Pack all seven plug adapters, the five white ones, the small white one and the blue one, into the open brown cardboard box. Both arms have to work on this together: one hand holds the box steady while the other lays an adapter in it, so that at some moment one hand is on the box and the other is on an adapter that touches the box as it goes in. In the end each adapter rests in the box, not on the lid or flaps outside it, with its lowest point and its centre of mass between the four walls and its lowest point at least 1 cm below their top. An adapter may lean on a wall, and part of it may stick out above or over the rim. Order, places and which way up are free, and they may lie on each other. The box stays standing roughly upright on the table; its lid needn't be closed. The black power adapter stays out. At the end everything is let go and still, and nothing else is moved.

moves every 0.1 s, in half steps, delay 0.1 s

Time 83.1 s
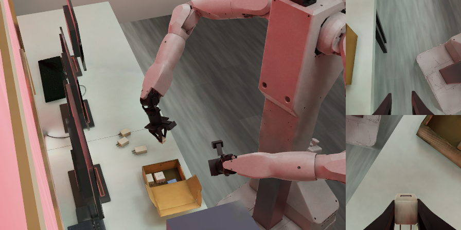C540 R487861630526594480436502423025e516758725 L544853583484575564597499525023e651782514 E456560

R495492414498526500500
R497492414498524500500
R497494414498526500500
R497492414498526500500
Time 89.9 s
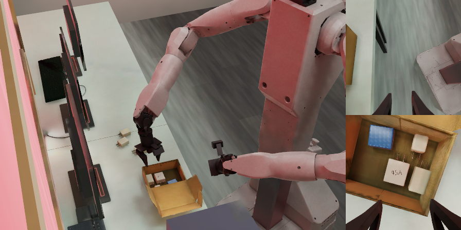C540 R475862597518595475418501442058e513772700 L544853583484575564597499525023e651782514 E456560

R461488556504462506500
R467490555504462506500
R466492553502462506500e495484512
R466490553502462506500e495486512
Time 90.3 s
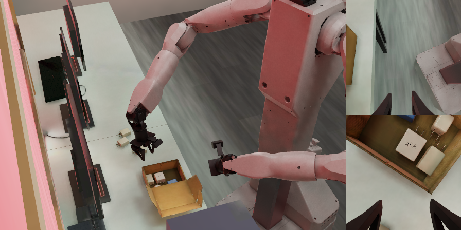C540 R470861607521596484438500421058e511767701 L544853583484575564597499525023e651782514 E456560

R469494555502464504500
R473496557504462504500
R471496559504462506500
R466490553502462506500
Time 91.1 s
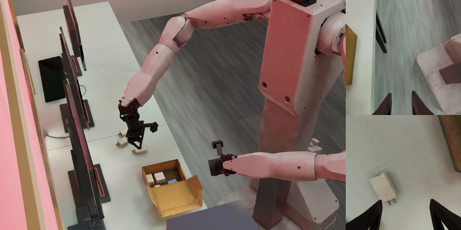C540 R461862626521598498491500400058e509762706 L544853583484575564597499525023e651782514 E456560

R481516540500472504500
R487516531500480504500
R492506519500490502500
R495508512500494500500
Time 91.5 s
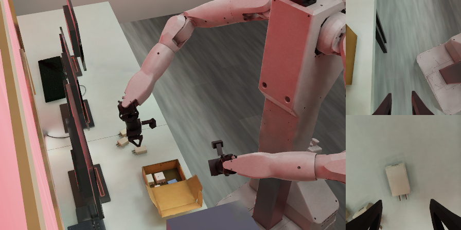C540 R458865633517598502510501400058e509761707 L544853583484575564597499525023e651782514 E456560

R497512510
R499514510502498502500
R501512508500498500500
R502514506500496500500
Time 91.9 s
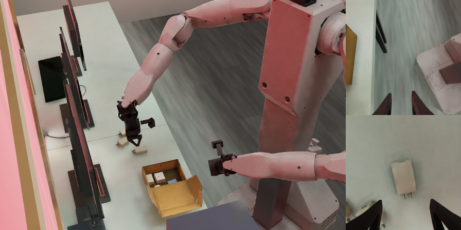C540 R456867635516599503512501401058e509761707 L544853583484575564597499525023e651782514 E456560

R505516508e496492494
R506514503500496500500e494490495
R498504502
R487488493
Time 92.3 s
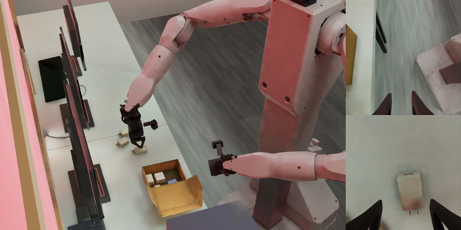C540 R460872638518598505515502401058e509761707 L544853583484575564597499525023e651782514 E456560

R489488493
R496492496
R498494498
R498494498
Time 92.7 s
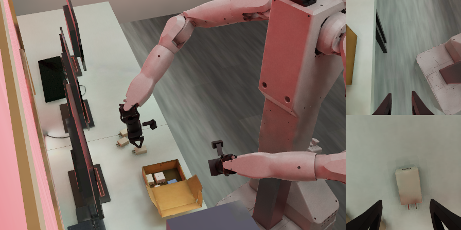C540 R458871637517598504515502401058e508761706 L544853583484575564597499525023e651782514 E456560

R498496500
R496496500
R498496498
R498496500
R498496500
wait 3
R508512497500498500500
R514526495500496498500
R518538496
R518542494500496498500
R520542502
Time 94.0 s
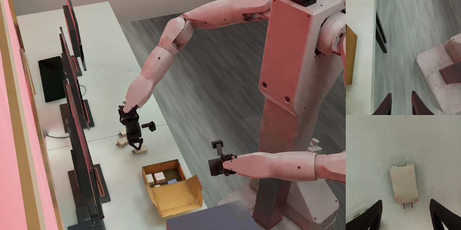C540 R457874635516599502516500401058e508763704 L544853583484575564597499525023e651782514 E456560

R519538506
R512526505e495498488
R508518503e493492489
R502504502502500500495
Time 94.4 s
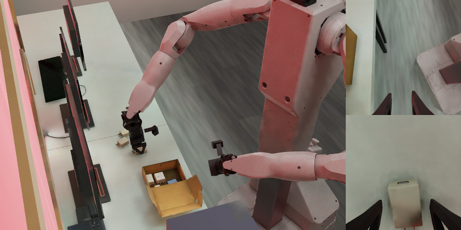C540 R461882637517598504518501402058e509765702 L544853583484575564597499525023e651782514 E456560

R491492489498500502495
R495494492498500500490
R502500498500500500490
R504500500502500500490
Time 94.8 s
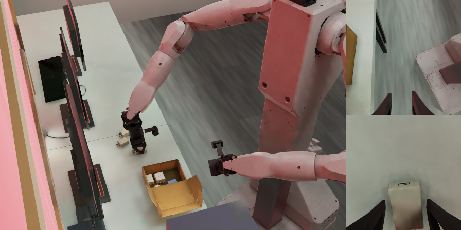C540 R460881636517598504518501402047e509764701 L544853583484575564597499525023e651782514 E456560

R506500499502500500490
R504500500500500500490
R502500500500500500490
R502498500500500500490
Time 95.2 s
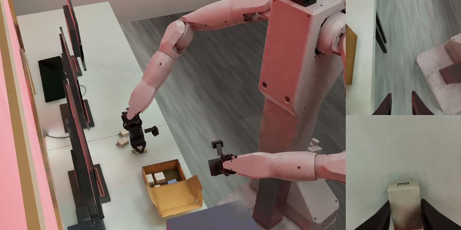C540 R460881636517598504518501402036e509764701 L544853583484575564597499525023e651782514 E456560

R500498500500500500495
R500498500500500500495
R500478500500500500495
R500458500500500500505
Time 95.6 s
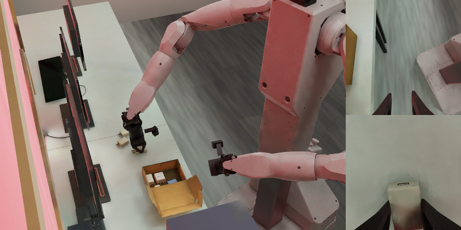C540 R461881636517598504518501402036e508764702 L544853583484575564597499525023e651782514 E456560

R504438498500510498500
R490420505500522500500
R488426505500532500500
R498442504500536500500
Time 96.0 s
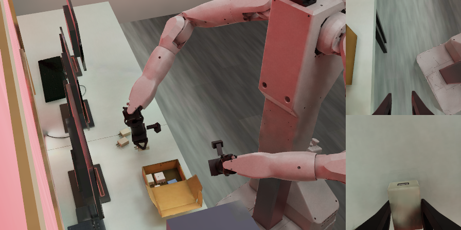C540 R464873633519598503512501401036e508761705 L544853583484575564597499525023e651782514 E456560

R514458499500538498500
R524464494500538496500
R530472493500538496500
R534480497500540496500
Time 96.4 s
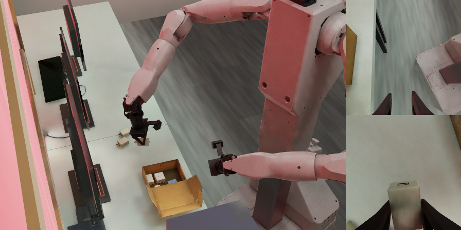C540 R466862630520598496481500402036e508756712 L544853583484575564597499525023e651782514 E456560

R536486495500540496500
R538492493500538496500
R539496489500538496500
R539498487500538496500
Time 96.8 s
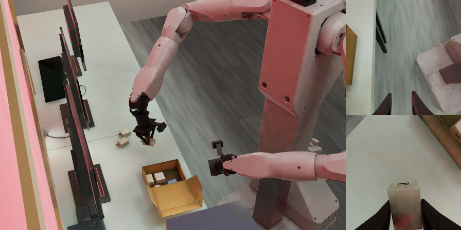C540 R473860627520597490454500411036e509756716 L544853583484575564597499525023e651782514 E456560

R537500487498538496500
R535498485498538496500
R533498485498538496500
R533500481498538498500
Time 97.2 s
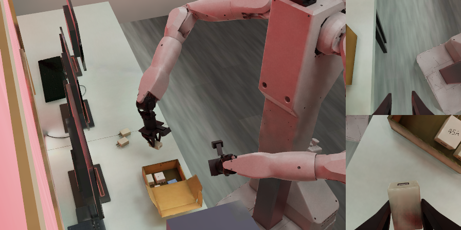C540 R479860623519597483434500425036e511757719 L544853583484575564597499525023e651782514 E456560

R532500479498540498500
R534500477498538496500
R532500475498538496500e523526508
R530500471498538496500e527530506
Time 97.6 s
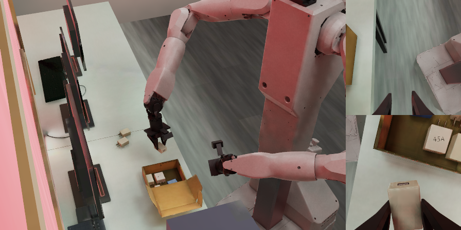C540 R484860618514596476414500450036e514760721 L544853583484575564597499525023e651782514 E456560

R538504455498534496500
R555510441498528496500
R542506450498516496500
R532500449498504496500
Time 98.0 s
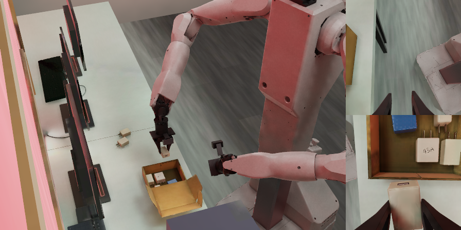C540 R490860609508596472404500471036e518766719 L544853583484575564597499525023e651782514 E456560

R518500452
R508496449
R508496455
R511496461
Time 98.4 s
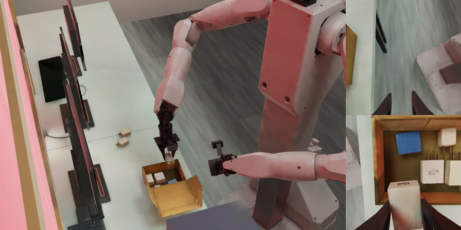C540 R494861601509595472404501472036e519771714 L544853583484575564597499525023e651782514 E456560

R508502473
R503508484
R501508486
R501506488
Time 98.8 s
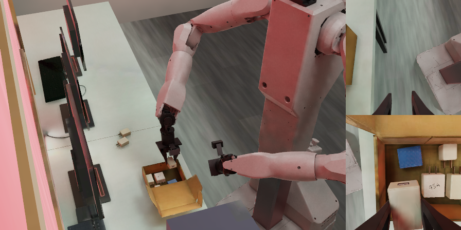C540 R496862596510595471404501472036e519773710 L544853583484575564597499525023e651782514 E456560

R501504486
R501504486
R499504488
R499502492
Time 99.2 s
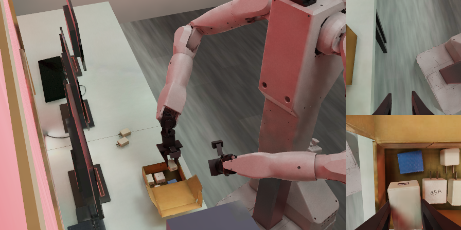C540 R497863594510595471404501472036e519775708 L544853583484575564597499525023e651782514 E456560

R498498496
R496496500
R494496501
R494498501
R494496501
R496496500
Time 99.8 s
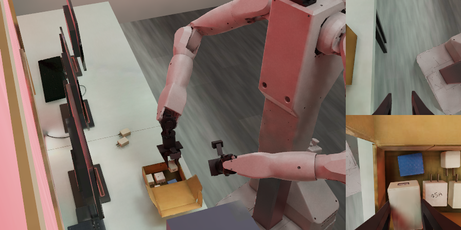C540 R497864593510595471404501472036e519775707 L544853583484575564597499525023e651782514 E456560

hold
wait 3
R500516502
R498532502500500502500
R498550504
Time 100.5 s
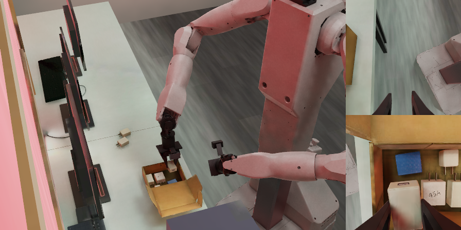C540 R496865593508596472404500473036e519776707 L544853583484575564597499525023e651782514 E456560

R508554499
R512556499
R512550501
R508538497
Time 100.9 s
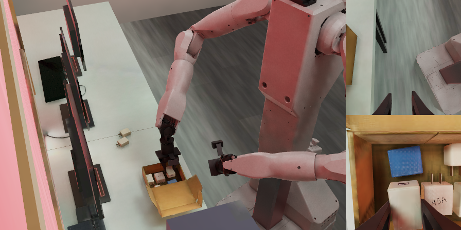C540 R495875594508596472404499472036e521779704 L544853583484575564597499525023e651782514 E456560

R506530498
R504520498
R508516499
R508508501498500500514
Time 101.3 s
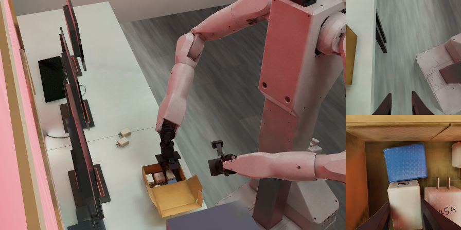C540 R495880593508596472404499473036e522781702 L544853583484575564597499525023e651782514 E456560

R508506501500500498508
R508506503
R504502500
R506500499
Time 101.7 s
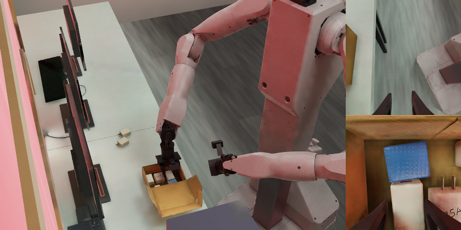C540 R495881594507596471404499473044e523781702 L544853583484575564597499525023e651782514 E456560

R508500499
R506500499
R502488498
R502478498
R500464502
R498456504
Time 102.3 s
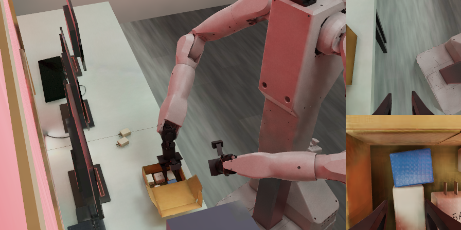C540 R497880592509595471404500472044e523781702 L544853583484575564597499525023e651782514 E456560

R491440509
R485428509
R470424525498510502514
R456428544496520502514
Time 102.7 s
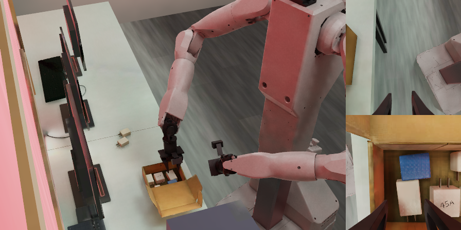C540 R498869593509595471404501472046e521777706 L544853583484575564597499525023e651782514 E456560

R443454567496528502508
R453488582500530500500
R474506570502524498500
R477508562500524496500
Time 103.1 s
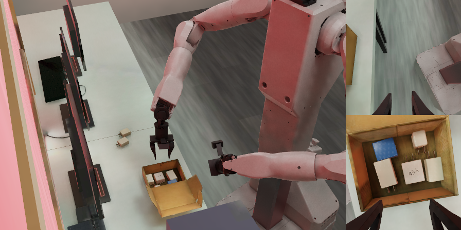C540 R486859602502594466400498490057e522772716 L544853582484575564597499525023e651782514 E456560

R463502559496528498500
R462500553496524500500
R465506565500524500500
R460504568498528500500
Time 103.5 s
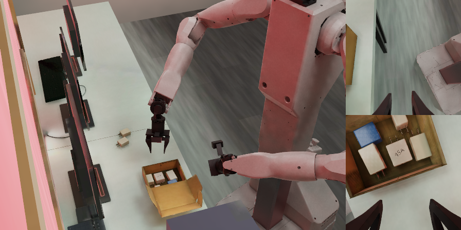C540 R481859611497593463400500508057e525771723 L544853582484575564597499525023e651782514 E456560

R467506559498526500500
R467506563498526500500e509476535
R461504563498528500500e507474536
R461500560500524502500
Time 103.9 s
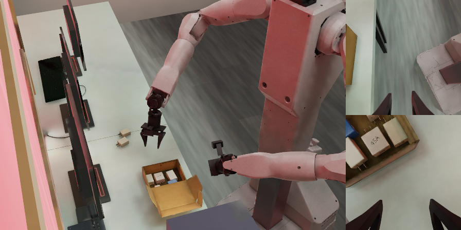C540 R474860620490591460404501527057e528770729 L544853582484575564597499525023e651782514 E456560

R455500564500526504500
R459502562496528502500
R469506557498524500500
R467508563500524500500
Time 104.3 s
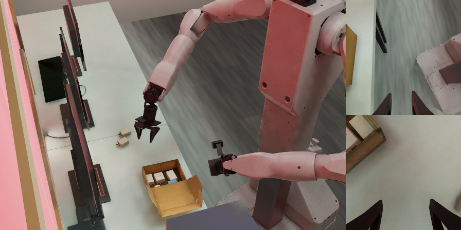C540 R465859630481590461410500544057e531767735 L544853582484575564597499525023e651782514 E456560

R461502563498528502500e508480525
R463500557498524502500e506480522
R457504560500524502500
R451506558496530504500
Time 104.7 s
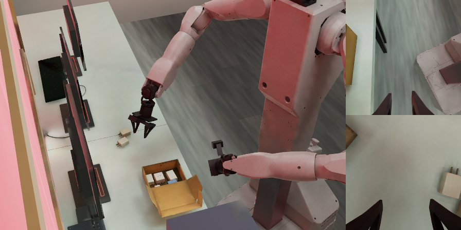C540 R458860640473589463419500559057e533766738 L544853582484575564597499525023e651782514 E456560

R460508550498526504500
R469526541500520502500
R472532522498518500500
R471532516496516500500
